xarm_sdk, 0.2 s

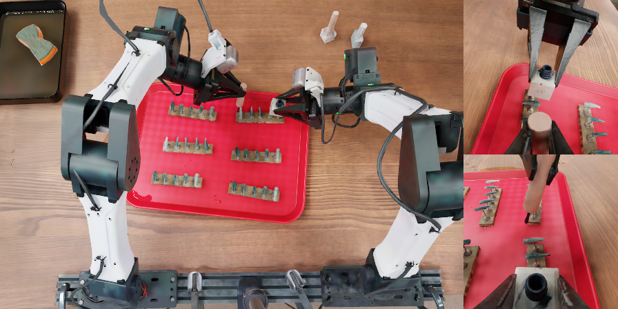R 374 -83 84, 14 91 -39, 98 -18 -6, 28. L 393 11 124, -15 -89 -43, -96 2 29, 13. Camera 20 34 891, 29 -1 -96, -3 -100 0
right.set_servo_cartesian([373.6, -82.8, 83.8, -171.8, -66.7, 72.3])
right.set_gripper_position(247)
left.set_servo_cartesian([392.6, 10.9, 124.4, 146.1, -58.6, -61.7])
left.set_gripper_position(114)

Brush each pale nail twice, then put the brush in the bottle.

right.set_servo_cartesian([373.7, -83.0, 83.5, -172.1, -66.7, 72.6])
right.set_gripper_position(0)
left.set_servo_cartesian([381.7, 6.1, 106.2, 142.3, -57.4, -59.5])
left.set_gripper_position(0)
